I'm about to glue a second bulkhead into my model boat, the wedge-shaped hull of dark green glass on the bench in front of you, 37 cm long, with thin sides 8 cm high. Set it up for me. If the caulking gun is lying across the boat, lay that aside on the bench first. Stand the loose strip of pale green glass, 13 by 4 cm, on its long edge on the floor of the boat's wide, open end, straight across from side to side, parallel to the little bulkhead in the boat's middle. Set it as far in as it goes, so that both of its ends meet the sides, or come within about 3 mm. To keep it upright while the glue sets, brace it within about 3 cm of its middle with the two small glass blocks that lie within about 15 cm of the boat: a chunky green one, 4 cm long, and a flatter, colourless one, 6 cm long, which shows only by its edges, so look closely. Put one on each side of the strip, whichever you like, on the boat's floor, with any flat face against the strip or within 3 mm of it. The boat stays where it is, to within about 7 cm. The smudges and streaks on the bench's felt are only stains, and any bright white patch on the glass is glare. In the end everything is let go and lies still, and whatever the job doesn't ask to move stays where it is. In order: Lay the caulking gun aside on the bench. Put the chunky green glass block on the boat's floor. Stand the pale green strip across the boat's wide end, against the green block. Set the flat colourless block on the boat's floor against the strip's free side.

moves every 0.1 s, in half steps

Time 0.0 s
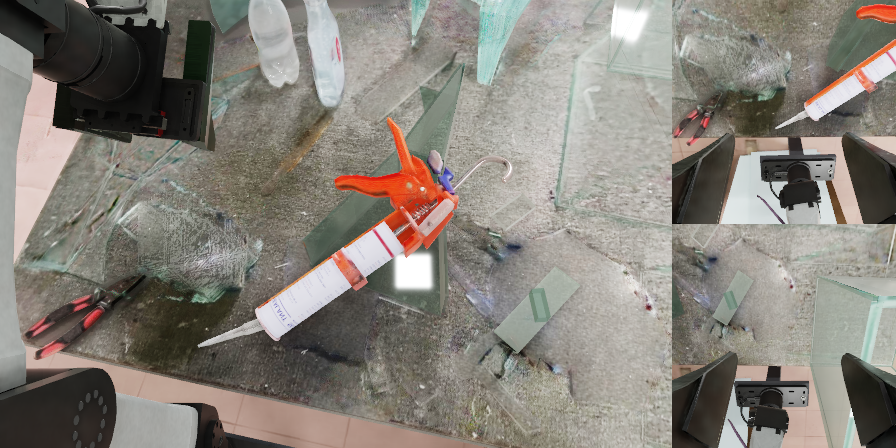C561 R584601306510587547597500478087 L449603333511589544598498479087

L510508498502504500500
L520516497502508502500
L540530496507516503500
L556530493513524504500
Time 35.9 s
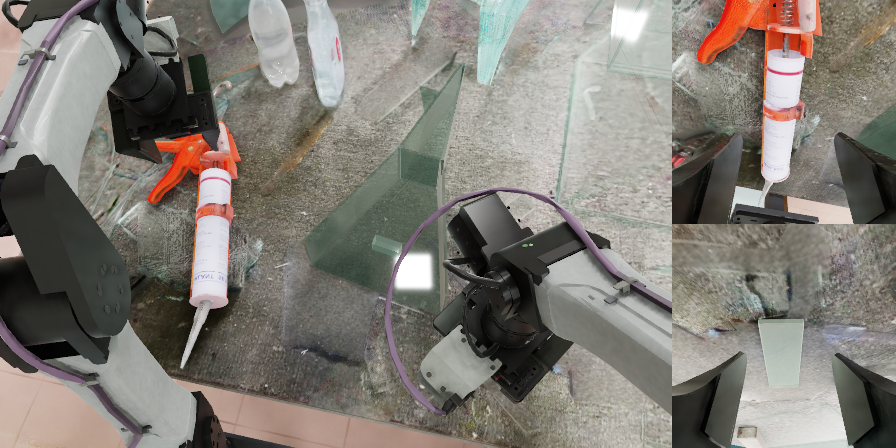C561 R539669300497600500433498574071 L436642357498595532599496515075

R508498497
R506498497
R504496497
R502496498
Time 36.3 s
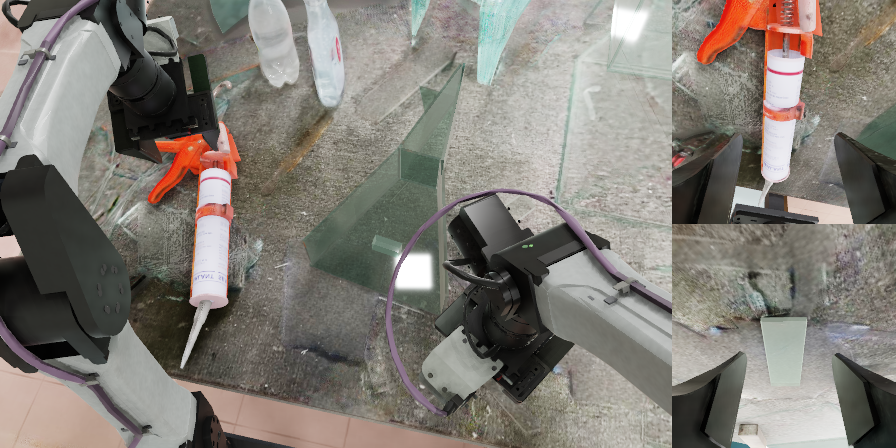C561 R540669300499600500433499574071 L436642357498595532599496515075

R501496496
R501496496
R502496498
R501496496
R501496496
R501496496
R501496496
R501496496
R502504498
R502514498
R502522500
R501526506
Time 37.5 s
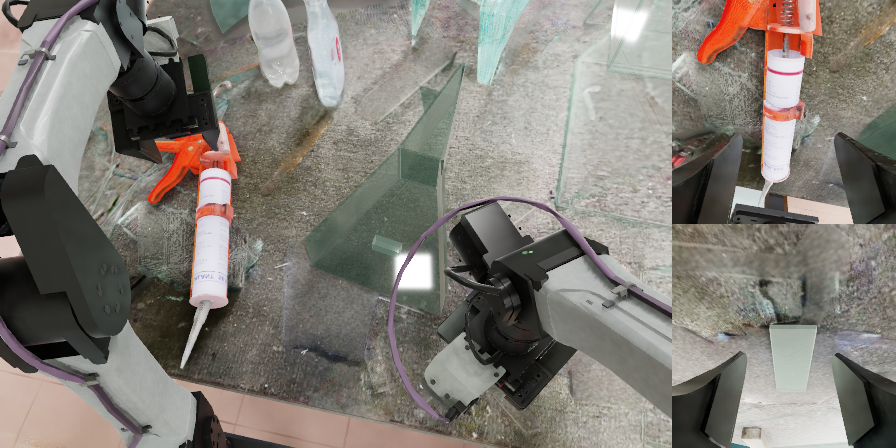C561 R541671299500600499433501574071 L436642357498595532599496515075

R498524510
R498524512
R498526512
R498528510
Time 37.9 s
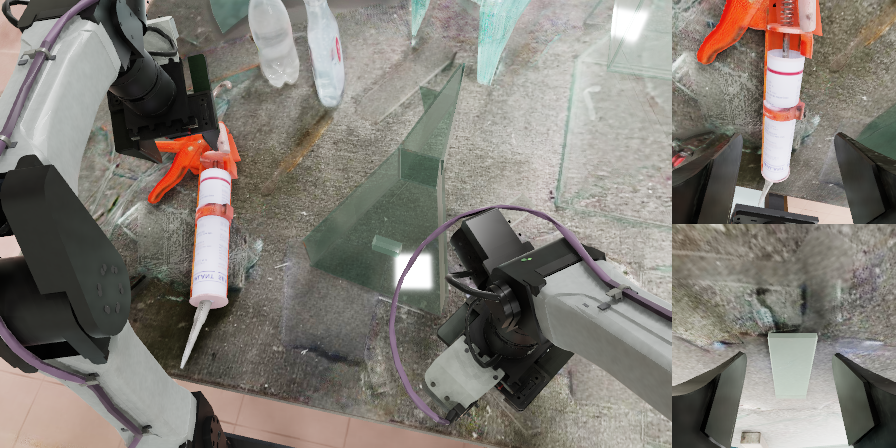C561 R541674299499600500433500574071 L436642357498595532599496515075

R497522509
R497520509
R497518509
R497516509
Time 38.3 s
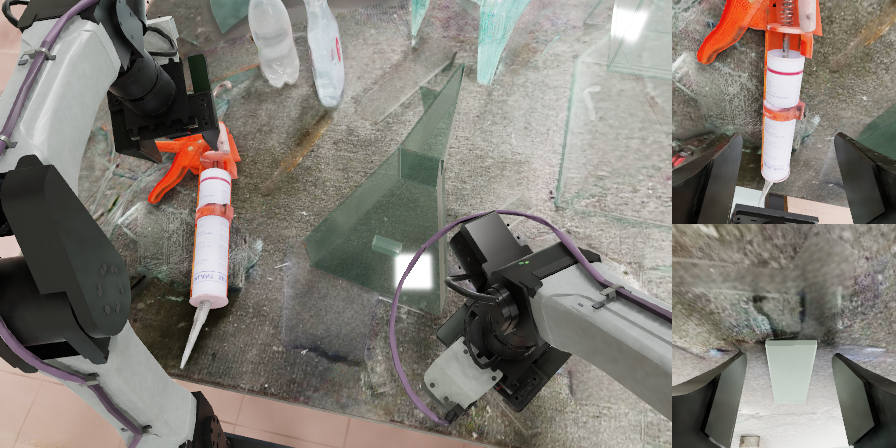C561 R541676299499600500433499574071 L436642357498595532599496515075

R499514506
R499510506
R499510506
R499510504
R499510504
R499510504
R499510504
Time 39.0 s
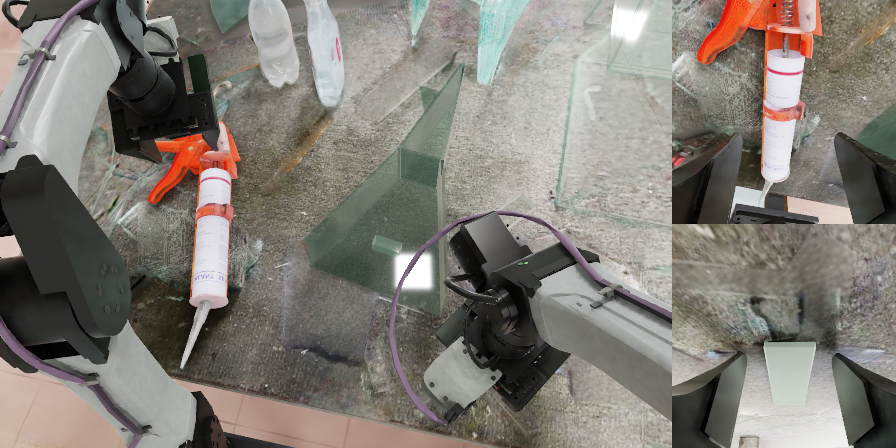C561 R541676300499600501433499574071 L436642357498595532599496515075

R499510504
R501508504
R501504504
hold
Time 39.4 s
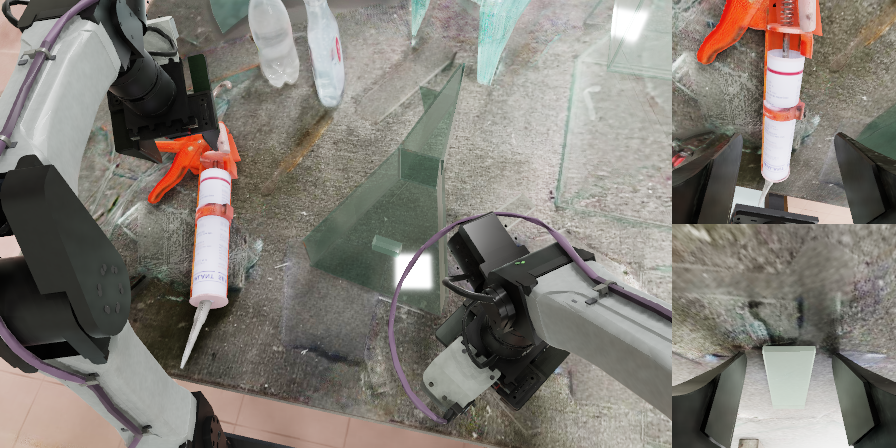C561 R541677300499600500433499574071 L436642357498595532599496515075

hold
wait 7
R501502504500500500460
R501502504500500500460
R498502502500500500469
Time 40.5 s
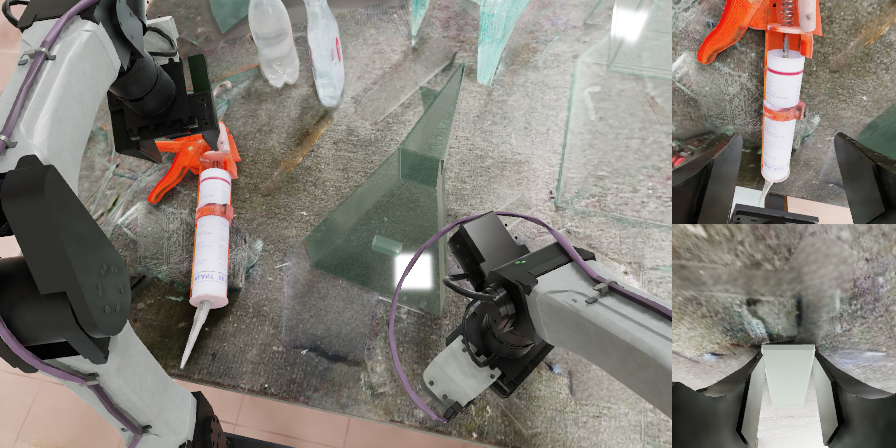C561 R541677300499600501433499574040 L436642357498595532599496515075

R498502498498500500487
R498502498498500500487
R498502498498500500487
R498488498 L510500498502506498500
R498474498 L520498497501514496500
R500446498 L541494490500528490500
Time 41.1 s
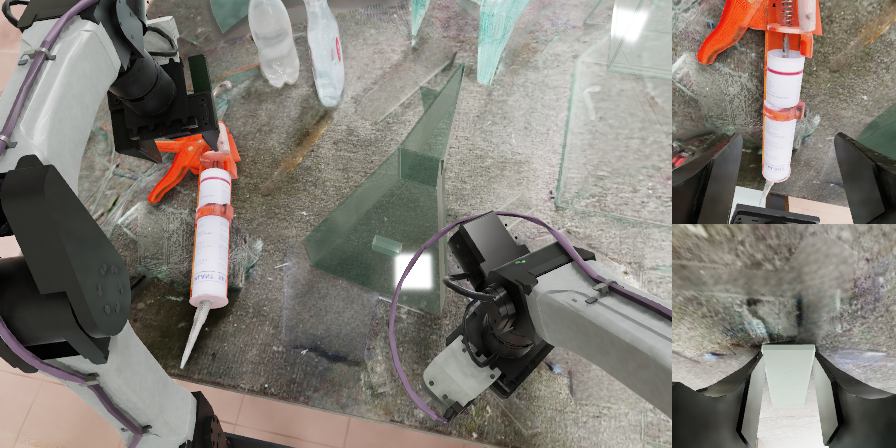C561 R541677300500600500433500574040 L436642357499595533599496513075

R498418498 L556492483500538486500
R498394500 L574488481501548482495
R499384496 L583486475501554480495
R504386487 L585486473499556478494
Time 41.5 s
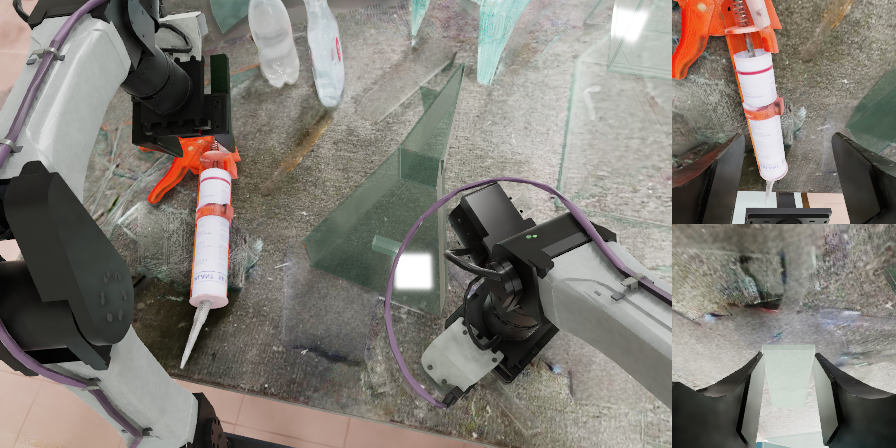C561 R540664303499600502433497574040 L445640356512594533599490493070

R507390481 L583488471499558478500
R498392484500502500490 L583488471499558478500
R490394487507502503490 L583484473499558478500
R468414501521506507490 L585482473500558476495
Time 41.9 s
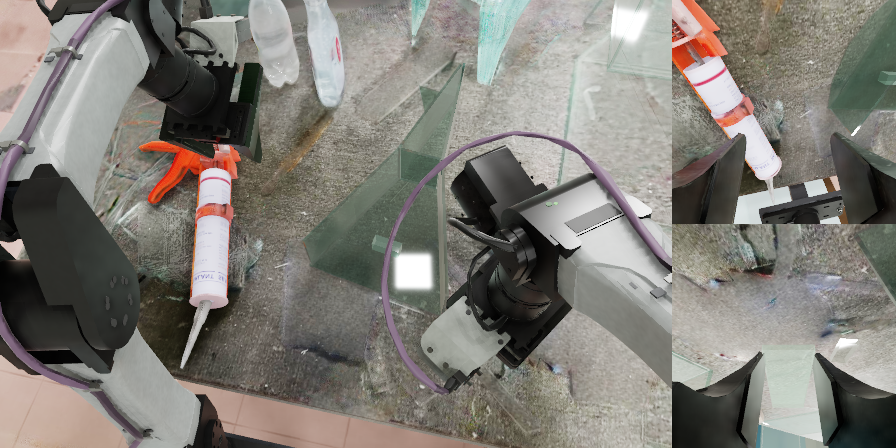C561 R538651304498600505433495574040 L455639353527592527593482468068

R451434514532510511490 L585480477500556476495
R438458528543514514490 L583484477500556476494
R430470547551520518490 L583486477498556476500
R426478560558522521490 L583492475496558476495
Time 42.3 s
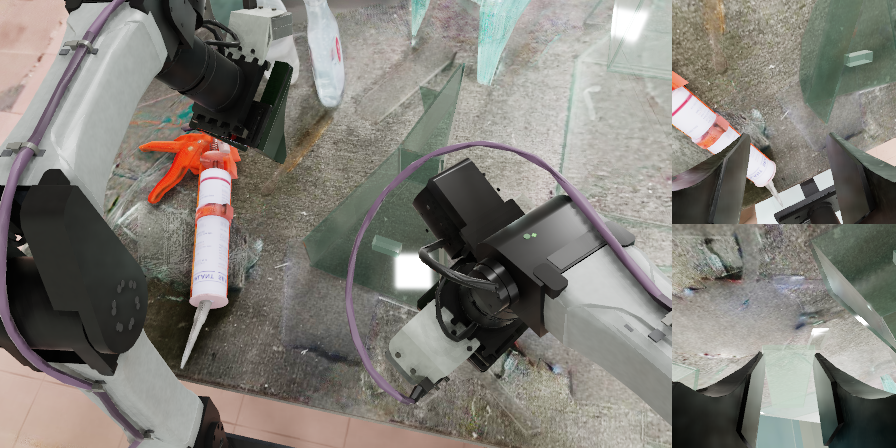C561 R530648305495598519435483574040 L466635351541589521580476445061

R423480566560524523490 L583496475492558477500
R420476573565524526490 L583502471490558477500
R417470578567524528490 L583500471490556475500
R417470580569524530490 L582498467490556475495
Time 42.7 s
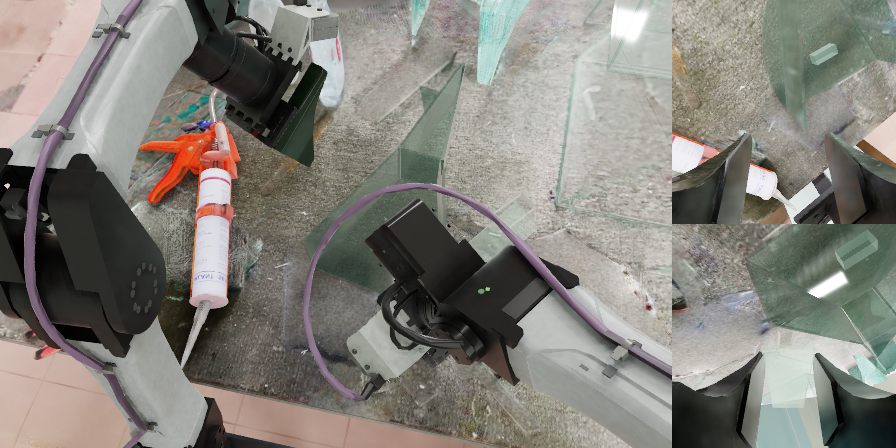C561 R519650311490590542441461571040 L477633349552585508560470426058

R415468582569524530490 L582496467490556475495
R413472580567524530490 L582496465490556475495
R413468580570522532490 L579498463490556475500
R413462578570522534490 L575500464488554476500
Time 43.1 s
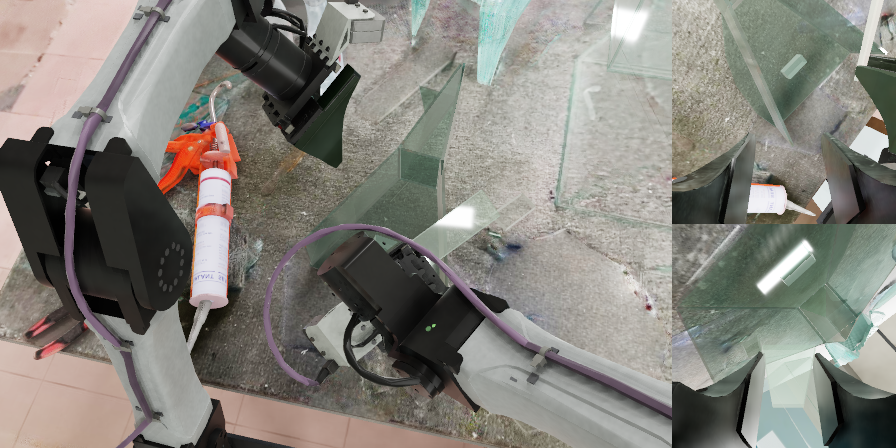C561 R508654319488576564447441561040 L488632347559580494536467413053

R420456573566522534490 L568500465488548477500
R435448563557518532490 L554502467487538482500
R443446553551516531490 L540506468486526486500
R452448546545514529490 L530510471486518490500
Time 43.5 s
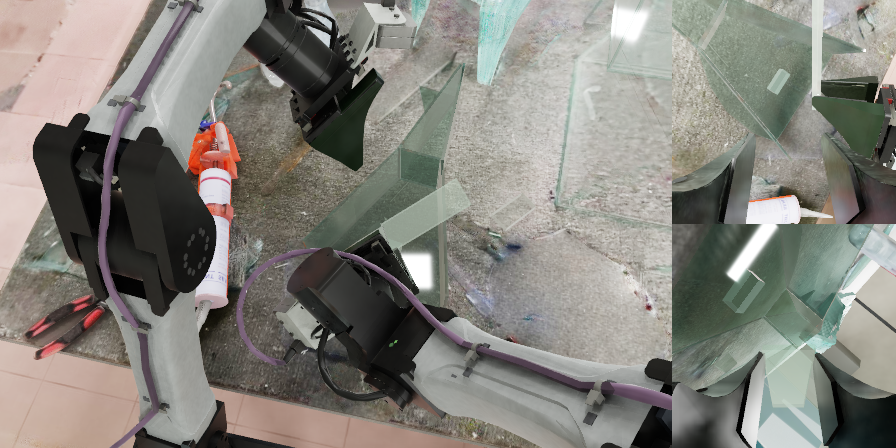C561 R499654327487561579455426550040 L495631345562577484518466408053

R455454537540512526490 L525514476487512492500
R460456532536512523490 L523516478487508492500
R466456528532510521490 L521518481485506492500
R469454523527508520490 L519518481485506494500
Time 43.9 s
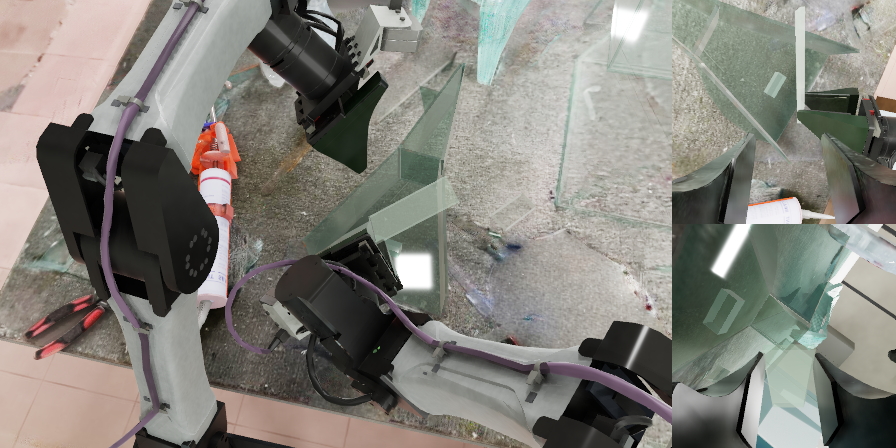C561 R496654330488552585460419544040 L496631344562576482516466407053

R469452523525506518490 L518520483485506494500
R467450521521504517490 L516520483485504494500
R465452522519504515490 L516520483485504494500
R465448522519504515490 L514520484485504494500
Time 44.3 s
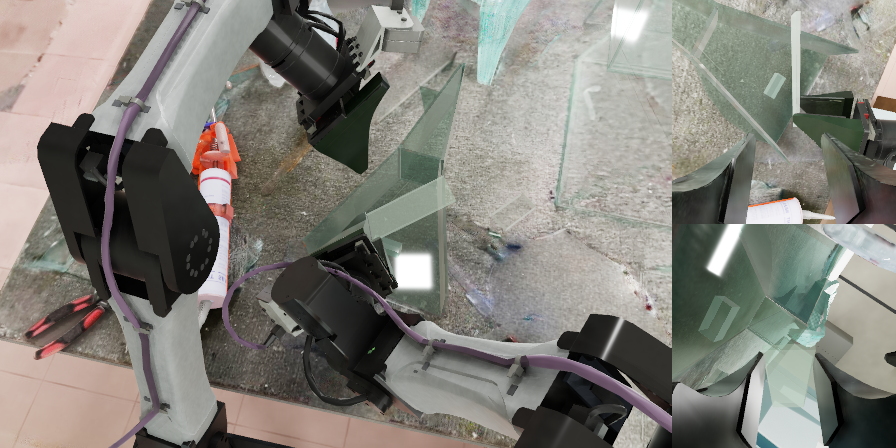C561 R495655331488549586461418542040 L496631344562576482515466407053

R467446519519502515490 L514520484485504494500
R470448517517502516490 L514518484485504494500
R474450516517502516490 L514520484485504494500
R474452516517502516490 L514520484485504494500
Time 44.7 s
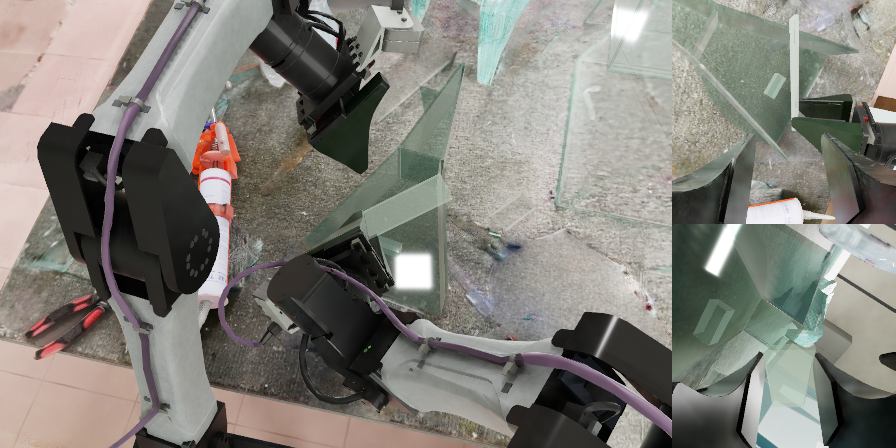C561 R494654331488548587462417541040 L496631344562576482515466407053

R474452514517502516490 L514520484485504494500
R474452514516502514490 L514520484485502494500
R476454514514502514490 L514520484485502494500
R476454514514502514490 L512518486485502496500
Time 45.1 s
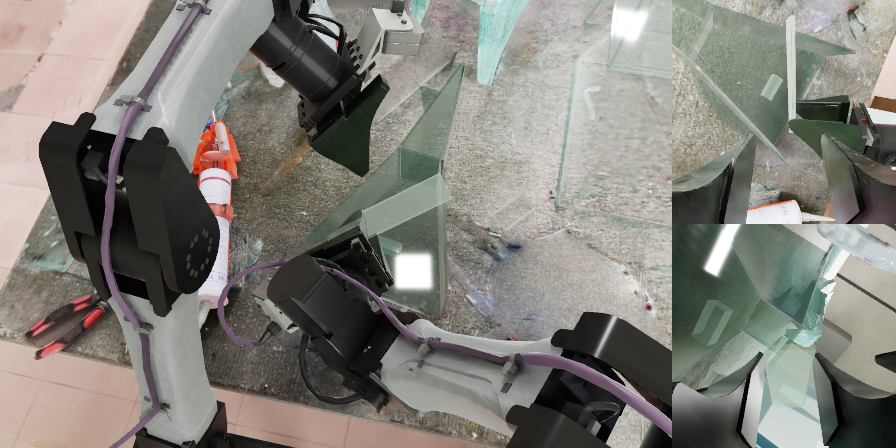C561 R494654331488548587462417541040 L497631343563575480514464408053

R476454514514502514490 L511514490488502498500
R476454514514502514490 L511514490490502498500
R476454514514502514490 L510512488490502498500
R476454514514502514490 L510508488491502497500
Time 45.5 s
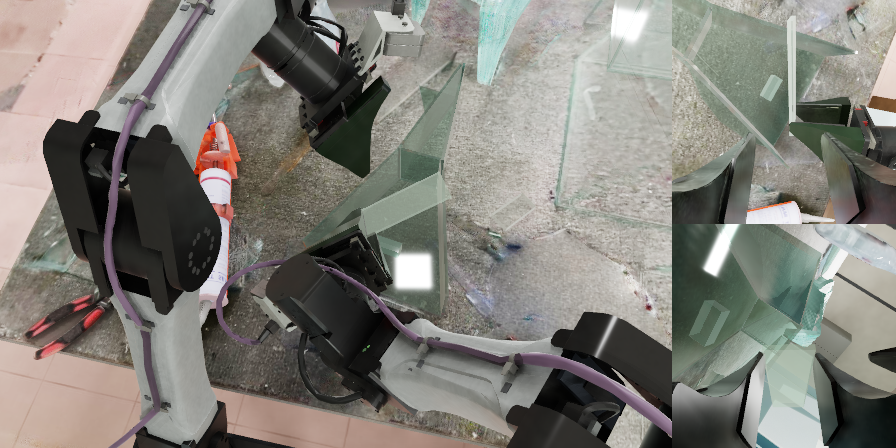C561 R493652332488547588463416540040 L497632343563575480514463408053

R477458512514502512490 L510508488491502497500
R485472508509502509490 L508508489491502497500
R495486505505500505490 L509508491491502497500
R498494502 L509508491491502497500
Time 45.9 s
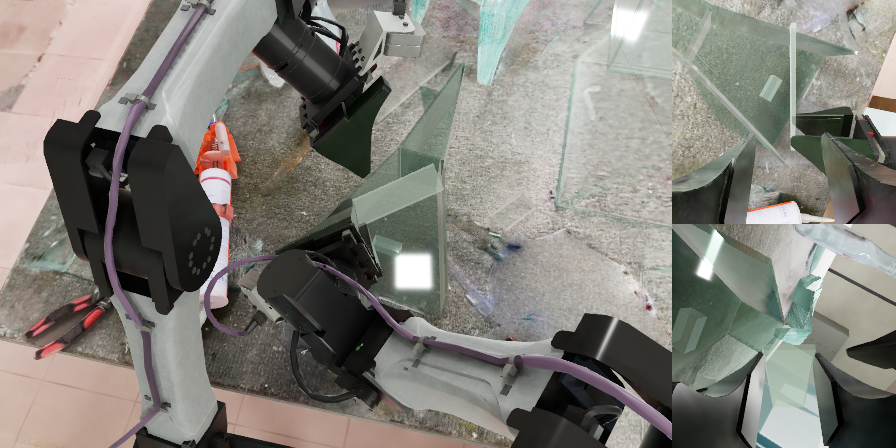C561 R491649333486542590467413536040 L497632343563575480514463408053

R498496502 L509508491491502497500
L509508491491502497500
L509508491491502497500
L507508491491502497500
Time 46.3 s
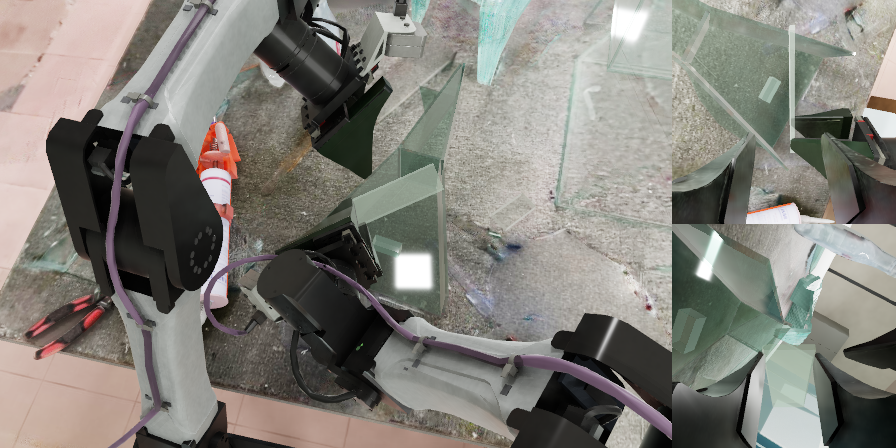C561 R491649333486542590467413536040 L498633343563574478513462408053

L505506491494502499500
L501502494
L501500494
L501500494
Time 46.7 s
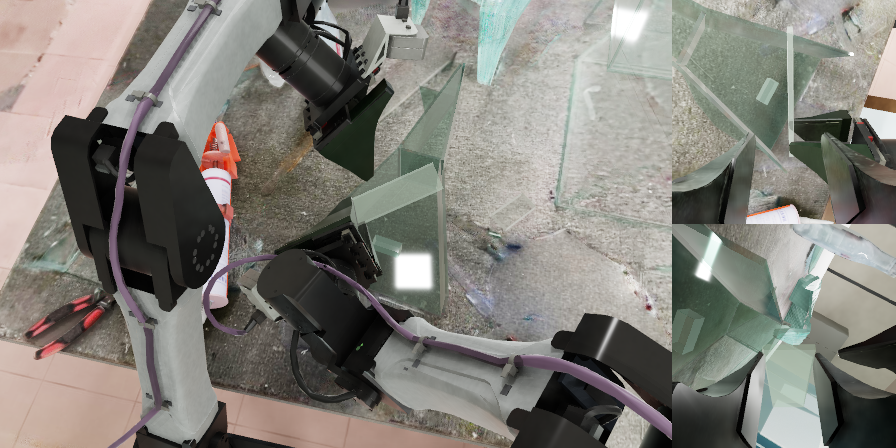C561 R490648333486542590467412536040 L498633343563574477512461409053

L501500494
L499500494
L499500496
L499500496
L499500496
L499500496
L499500496
L499500496
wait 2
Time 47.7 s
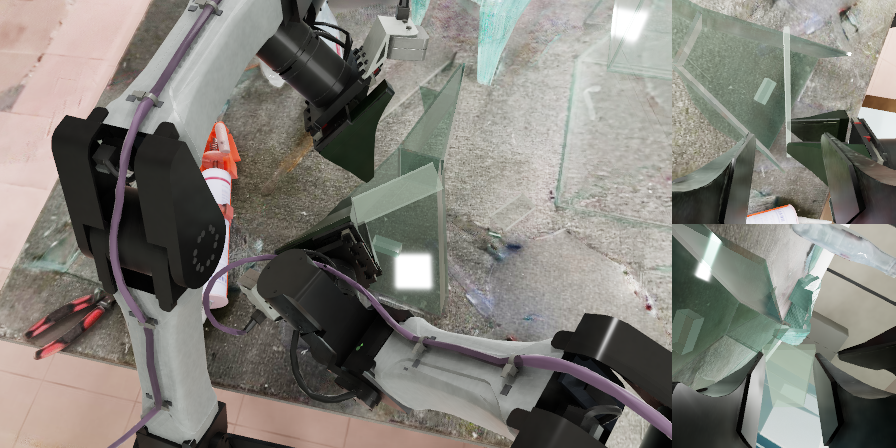C561 R490648333486542590467412535040 L498633342563574476512460409053

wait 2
L501510496
L505518493498498500500
L510528488
L517526495
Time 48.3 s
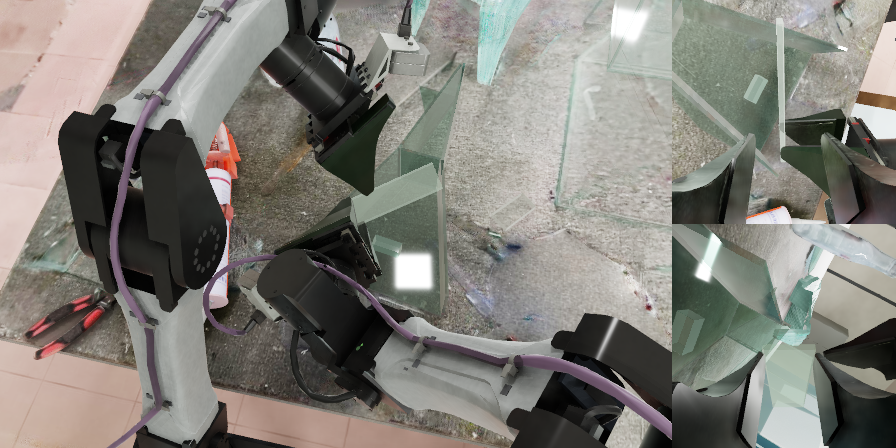C561 R490648333486542590467412535040 L498638339562573471512455412053

L517512505510496498500
L518502509514494496500
L516496512516494496500
L514494510514494496500
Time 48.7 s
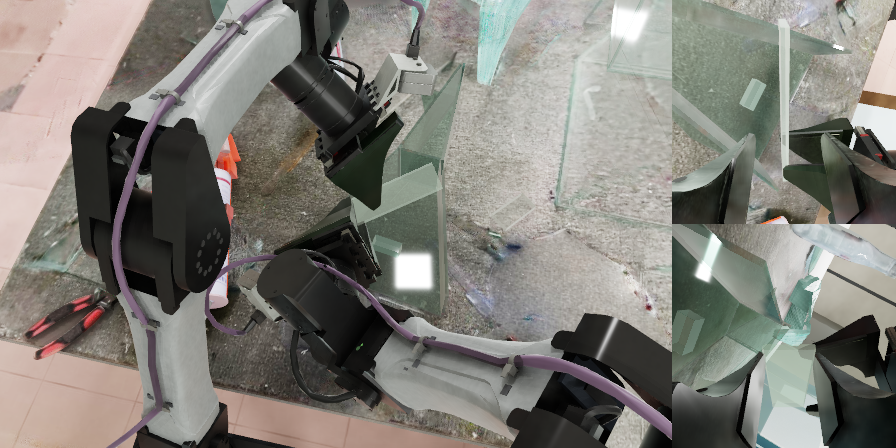C561 R490648333486542590467412536040 L500643337561573469512453412053

L516490512516494496500
L516486512516494496500
L514488510516494496500
L516486510516496496500
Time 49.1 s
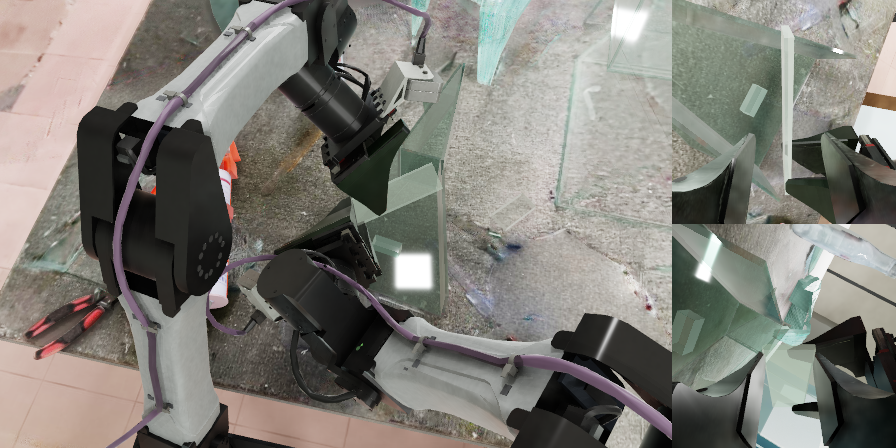C561 R490648333486542590467412535040 L501645337561573470512454412053

L513488508516494496500
L512484510516494496500
L508478513516494496500
L507474517516494496500
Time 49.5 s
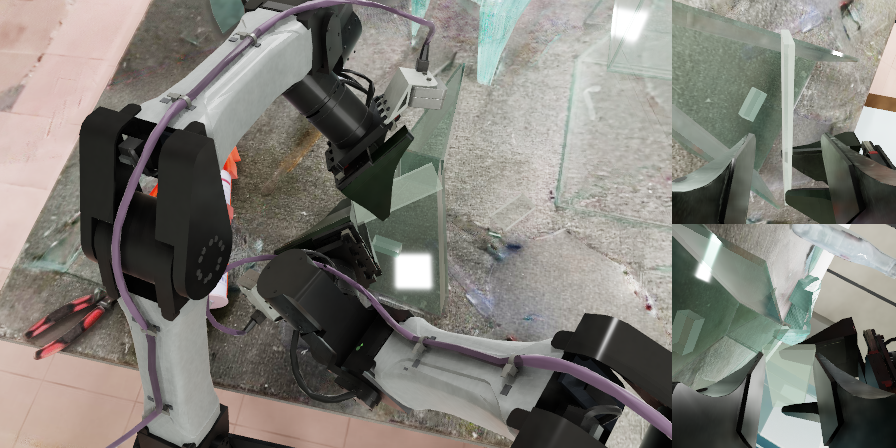C561 R490648333486542590467412535040 L502646336561573470513454412053

L506474515516496496500
L506474515516496496500
L504474516516496496500
L504474516516496496500
L504472514516496496500
L504474514516496496500
L504474514516496496500
L504474514516496496500
L504474514516496496500
L504474514514496496500
L504476512512496496500
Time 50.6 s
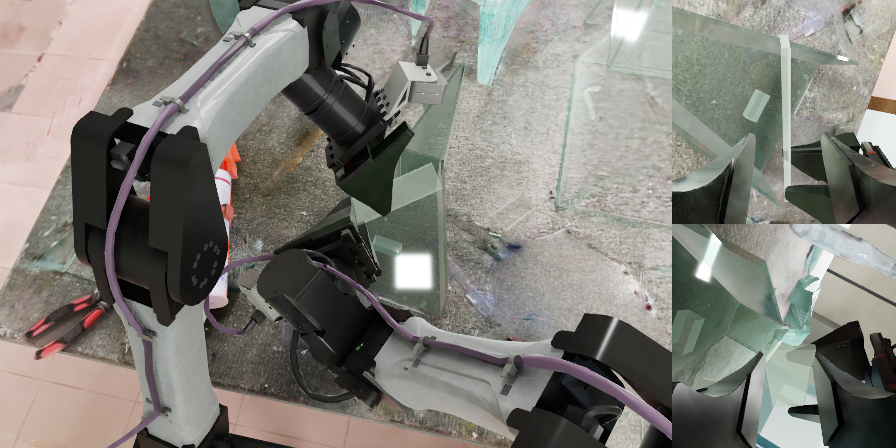C561 R490648333486542590467412535040 L503644337562574473512457411053

L503486510508496499500
L501496508
L501496508
L501496506
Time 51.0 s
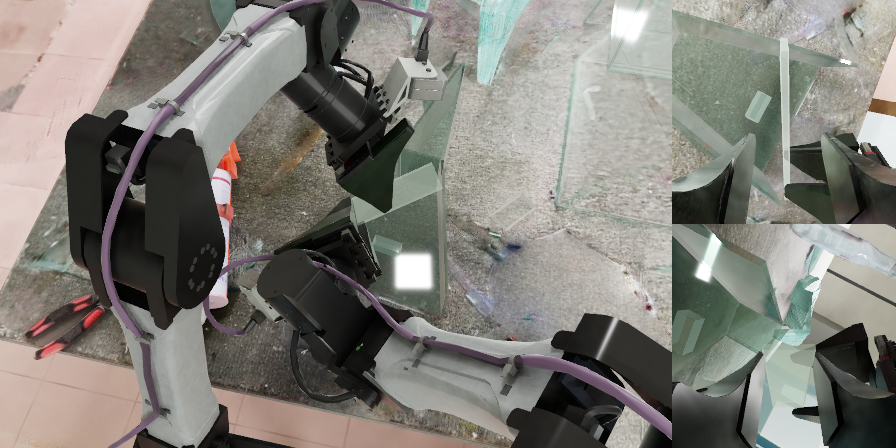C561 R490648333486542590467412535040 L503644337563574475513458410053

L501496504
L501496504
L501496504
L501496504
L501496504
L501496504
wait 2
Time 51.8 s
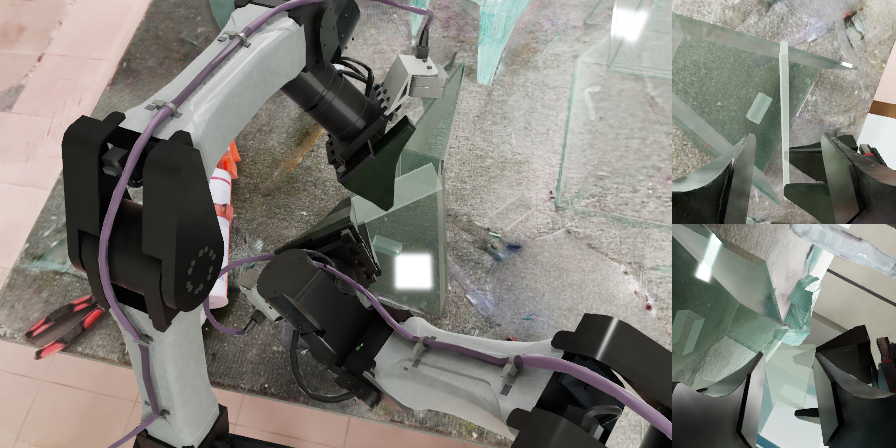C561 R490648333486542590467412535040 L503643338563574476513459410053

hold
hold
L496502503500500500460
L496502501500500500460
L498502500500500500462
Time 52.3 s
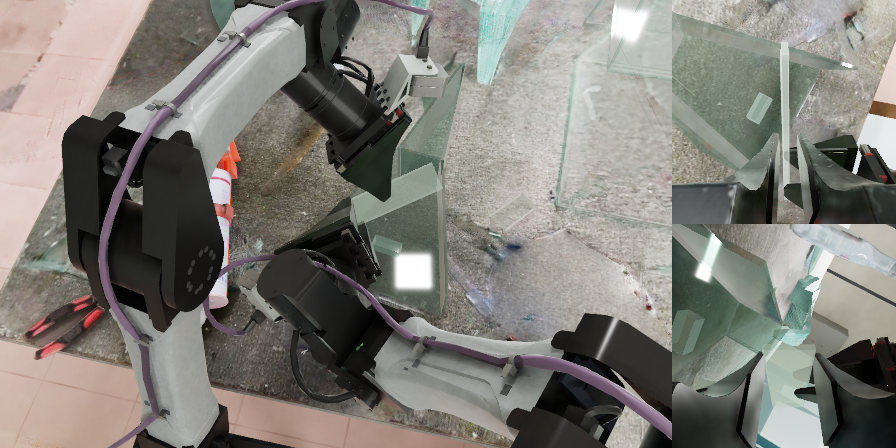C561 R490648333486542590467412535040 L503643338563574476513459410010

L498502500500500500485
L498500500500500500494
L498500498500500500495
L498500498500500500495
hold
R500500500500500500517
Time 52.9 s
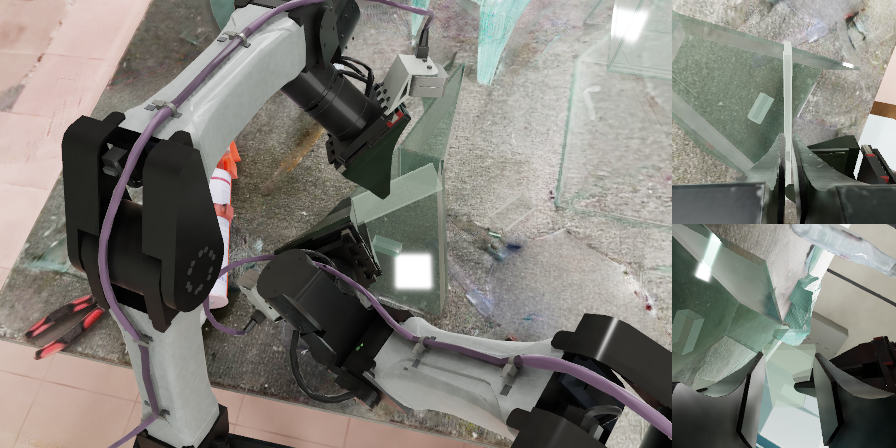C561 R490648333486542590467412535041 L503643338563574476514459410005

R500500500500500500517
R500500498500500500513
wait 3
R504494487
R506488475
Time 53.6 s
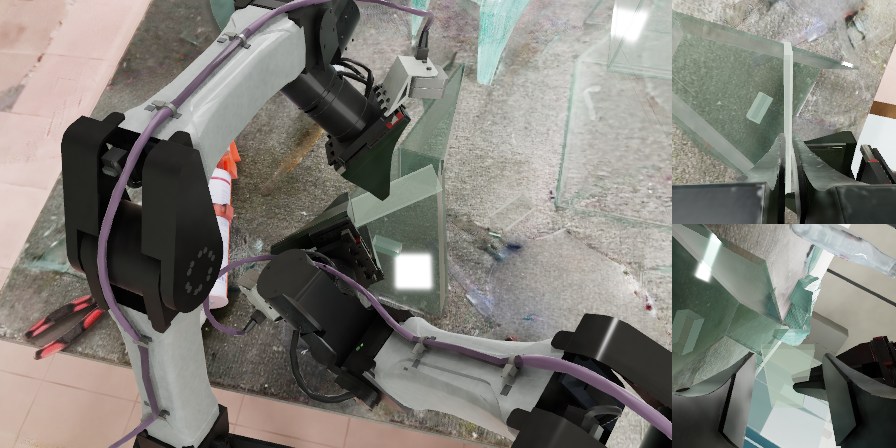C561 R490648333485541590467412535056 L503643338563574476514459410005

R510474450
R517468429
R526464421497504496500
R536466422495508493500
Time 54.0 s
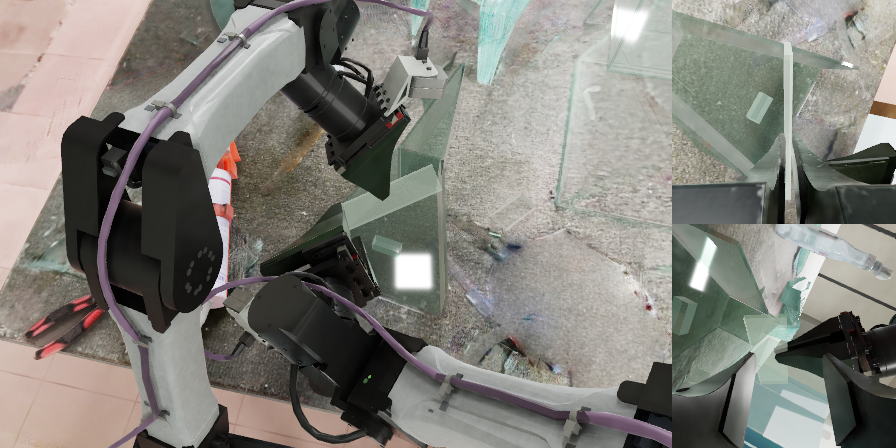C561 R489639324481538590470410532056 L503643338563574476514459410005

R560482428495510491500 L499500496504506501495
R581496433492510487500 L499500492509512505495
R598514438492508485500 L496500484518524509495
R599518444494508487500 L494500475524534514495
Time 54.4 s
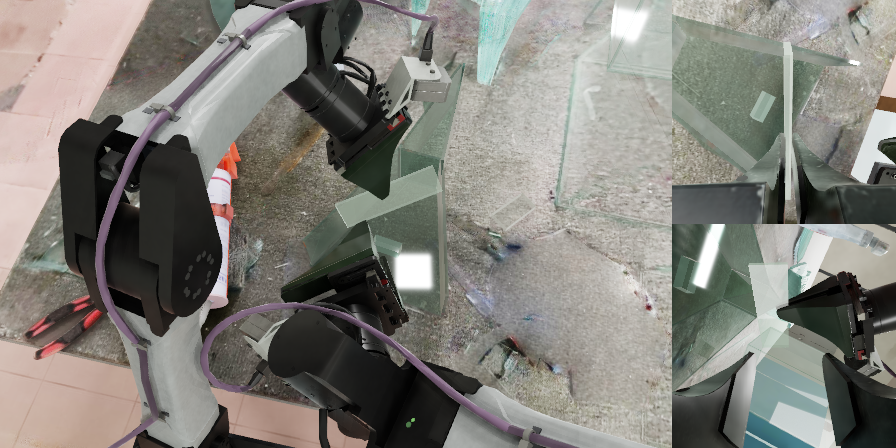C561 R498634314482538590471410532056 L503643337561576477509465407005

R597522445494506489500 L491502467527540518495
R593520445494506489500 L486506462527542520495
R593518447494506489500 L480510461528544522495
R593518447494506489500 L478512463528544524495
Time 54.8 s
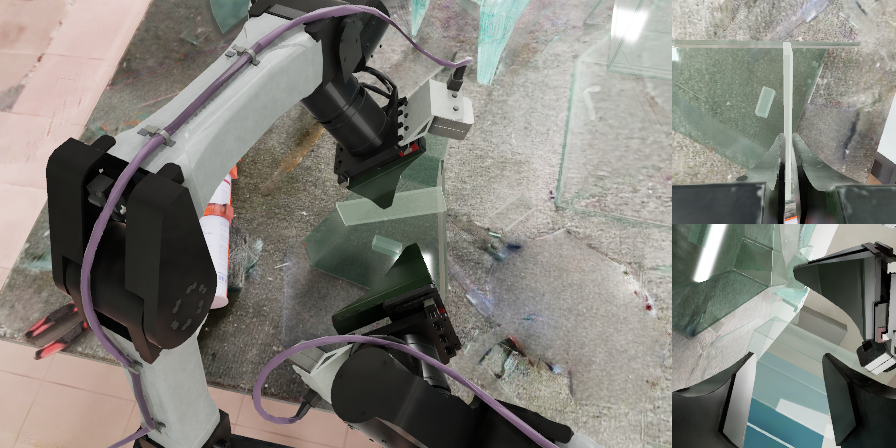C561 R510632306482538591472410532056 L504642333551583479492480402005

R595522447494506487500 L478512465528544524495
R595526445494506485500 L479514469530544524495
R595526447494506485500 L480528473530542524495
R597528447493506483500 L481540479532542523495
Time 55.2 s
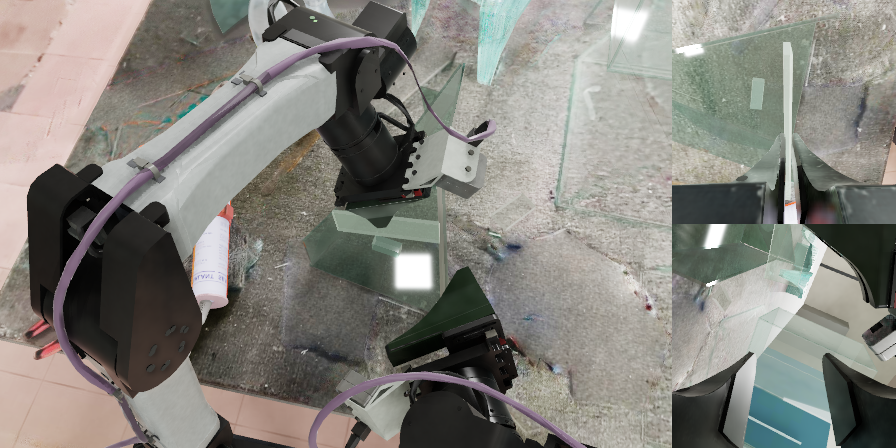C561 R522631299480537591474409531056 L502643326539590481472491404005

R579538460493506483500 L487560496527532518495
R560548470493506481500 L494574513522524511495
R540550484493506479500 L500580528517514505495
R529540490493506481500 L505578532515508504495
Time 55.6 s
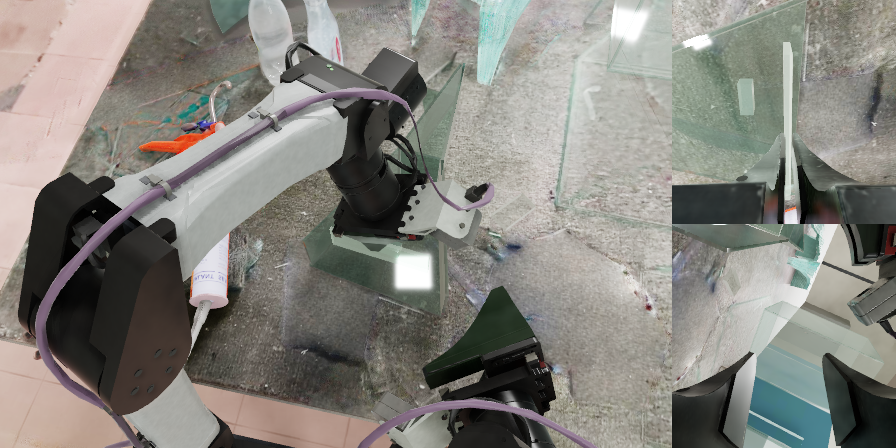C561 R529633295481538591472409532056 L500653323532593483462496407005

R521528493494506485500 L509554529512506502495
R517522495496506488500 L508556527509504503495
R517520495496504488500 L508558523505504503495
R516518496497504490500 L505560517503502506495
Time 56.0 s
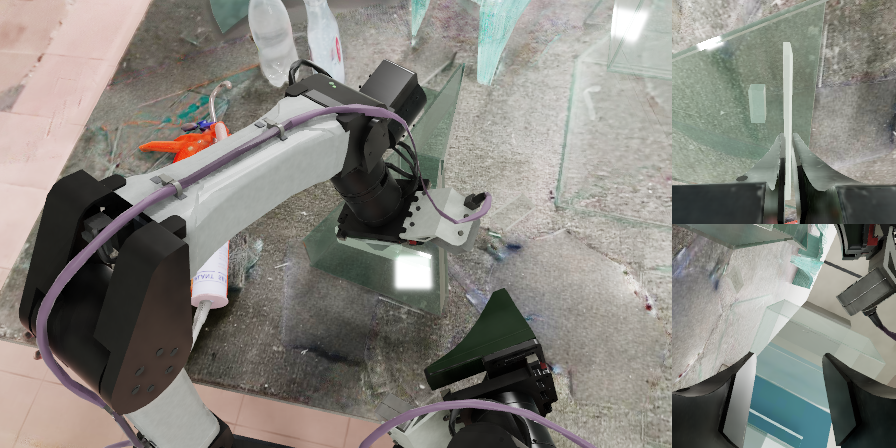C561 R529634295482539590472410533056 L501657326534593486461500408005

R516520496496504488500 L502562514501502506495
R516522496496504486500 L502558514501502506495
R516520496496504488500 L500554514501502506495
R516520496496504488500 L500550512499502506495
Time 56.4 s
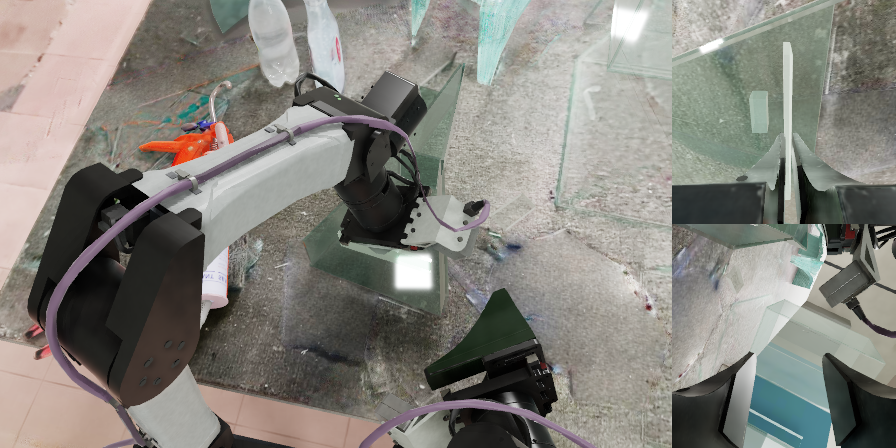C561 R529634295482539590472410533056 L502661326534593487461501408005

R516520496496504488500 L500548510499502508495
R516520496496504488500 L497548509499502508495
R516520496496504488500 L495548507499502508495
R516520496496504488500 L495548505499502508495
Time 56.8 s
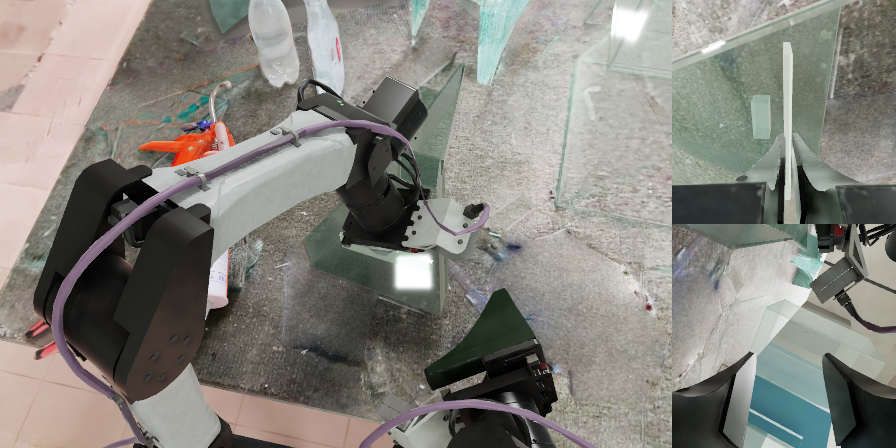C561 R529634295482539590472410533056 L502664327534593487462502408005

R516522496496504488500 L495548505497502509495
R516520496496504488500 L495542507497502509495
R514518496496504488500 L495538505497502509495
R514516496497504490500 L495534505499502506495
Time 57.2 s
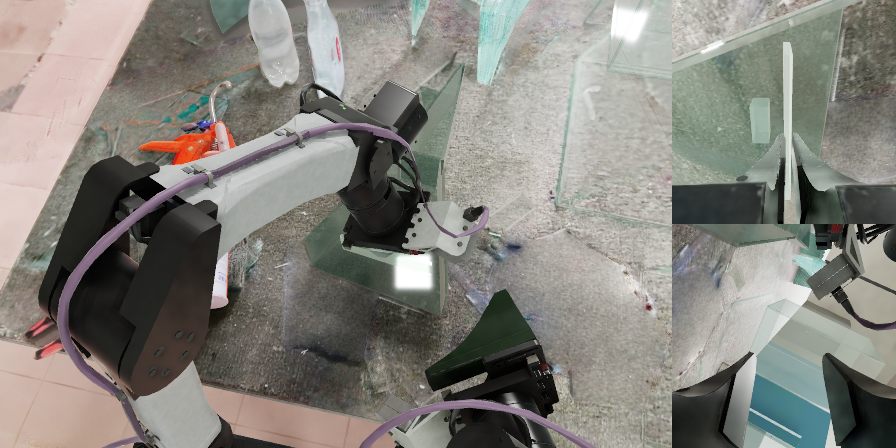C561 R530634295483539590470411533056 L502665327534593487462501408005

R512514496499504492500 L495532505499502506495
R512512496499504492500 L494532503499502508495
R512512496499504492500 L494530503499502508495
R512512498499504494500 L494530503497502509495
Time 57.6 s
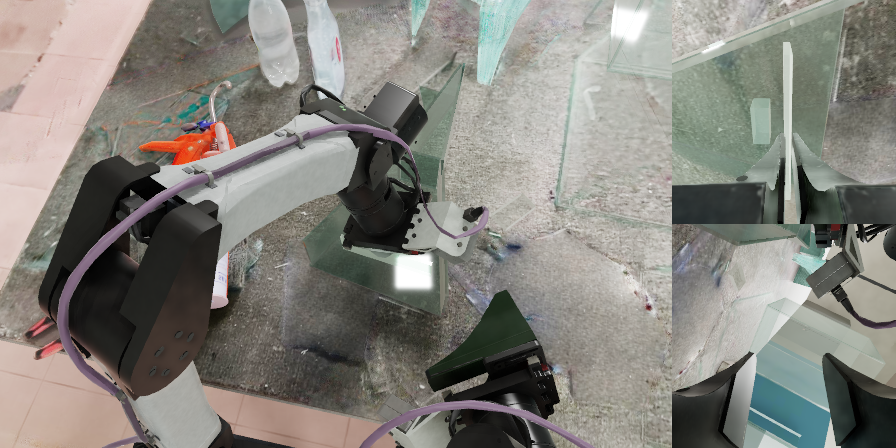C561 R530634294483539590470411533056 L502666327534593487462502408005

R510514498497504494500 L494530503497502509495
R510514498497504494500 L494530503497502507495
R510514498497504492500 L494530503497502507495
R510514498499504492500 L494530503497502507495
R510512498499502492500 L494530503497502509495
R510514498499502492500 L494530503497502509495
R510514498497502492500 L494526503499502506495
R510514498497502492500 L497520505
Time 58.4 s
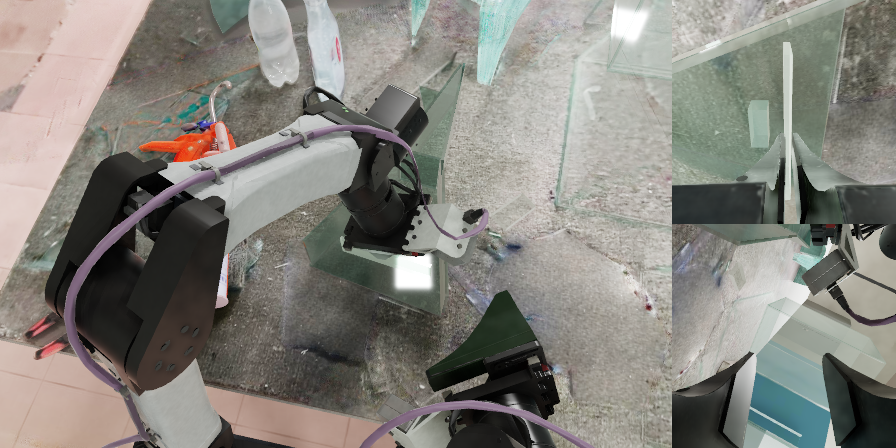C561 R530635294483539590470411534056 L502667327533593487461500408005

R510512498497502492500 L497518505
R508512497499502492500 L496518503
R508512497499502492500 L494518503
R510512497497502492500 L494518503
R510512498499502494500 L494518501
R510512498499502494500 L494518501
R510512498497502492500 L494518503
R508512499497502492500 L494518503
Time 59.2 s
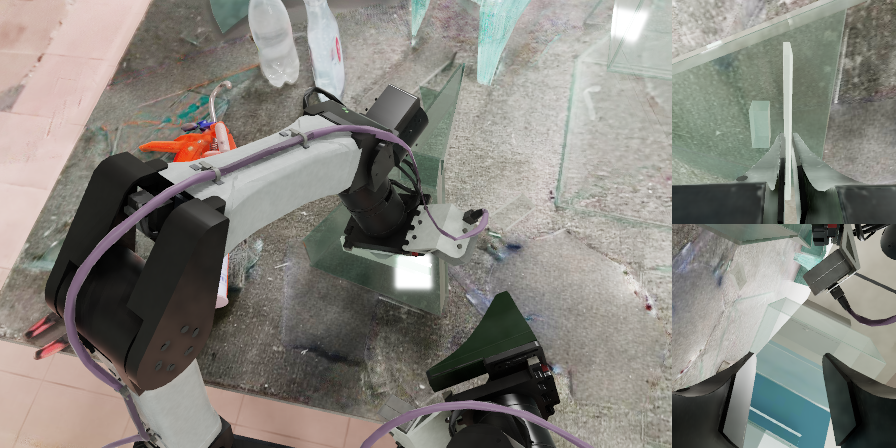C561 R530635294484540590470411534056 L502667327533593487461501408005

R508512499497502492500 L496518503
R508510497499502494500 L496518503
R508510499499502494500 L494518503
R508510499499502494500 L494518503
R508512499497502492500 L494518503
R508510499499504494500 L494518503
R508510499499502494500 L496518503
R508510499499502494500 L496516501
R508510499499502494500 L496514501
R508510499499502494500 L496508501
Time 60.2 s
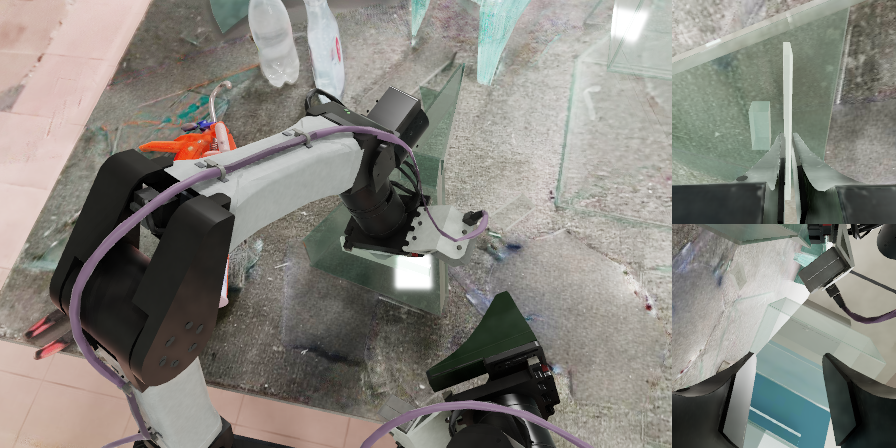C561 R530635294484540590470411534056 L502669328532594487461500408005

R508510499499502494500 L498508500
R508510499499502494500 L498508498
R508510499497502492500 L498508498
R508512499497502492500 L498508498
R508510499499502494500 L498508500
R508510499499502494500 L498508500
R508510499499502494500 L498508500
R508510499497502494500 L498506498
R508510499499502494500 L498506498
R508510499499502494500 L498504498
R508510499497502494500 L500504500
R508512499497502492500
R508512499499502492500
R508510497499502494500
R508510499499502494500
R508510499499502494500
R508510499499502494500 L503504506
R508510499499502494500 L507506509
R508512499497502492500 L511504521
R508512499497502492500 L515504530
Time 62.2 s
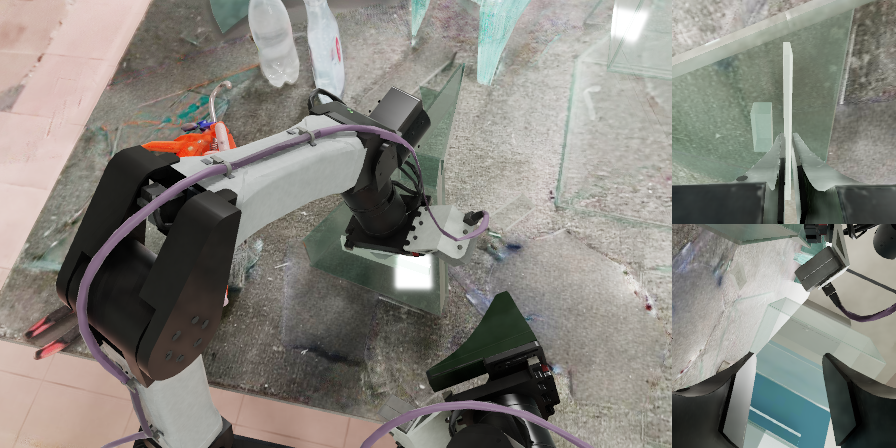C561 R530635294484540590470411534056 L502669329531594487461500408005

R508510499499502494500 L516504536
R508510499499502494500 L514504536
R508510499499502494500 L510504525
R508510499497502494500 L505504521
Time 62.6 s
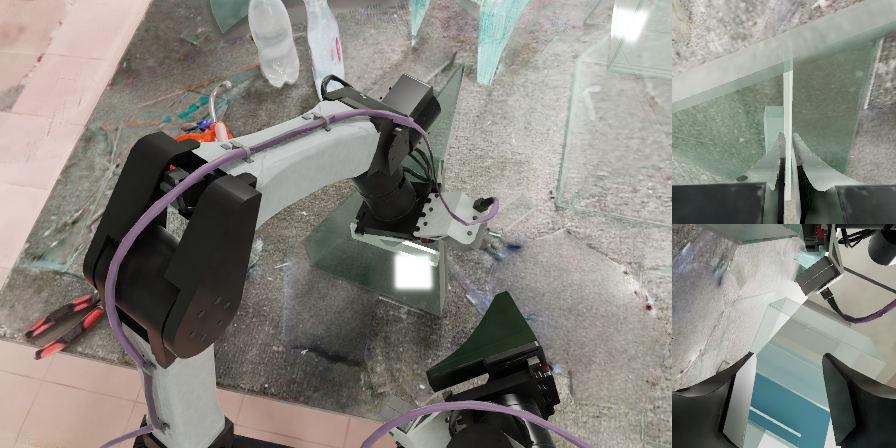C561 R530635294484540590470411534056 L505669333531594487460501409005

R508510499499502494500 L503504520
R508510499499502494500 L504506524
R508512499497502492500 L501504520
R508512499497502492500 L501504520
